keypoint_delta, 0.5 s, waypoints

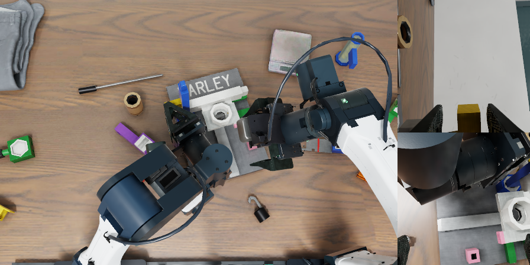R 105 735 236, -66 75 1, -18 -16 97, 91. L -65 791 325, -58 0 82, 2 -100 2, 34. Camera 925, 0 95 33, 100 0 0

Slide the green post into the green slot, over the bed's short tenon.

R500500500 L509502486503496502504505503
